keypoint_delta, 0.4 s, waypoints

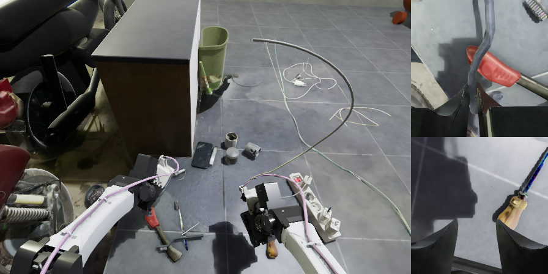R 191 735 236, -11 95 29, 93 0 36, 44. L -187 723 347, 3 90 43, 85 21 -48, 8. Camera 821, 2 74 68, 100 -3 0

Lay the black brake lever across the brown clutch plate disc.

R441501518504505459474504491 L428508617529502475546510474
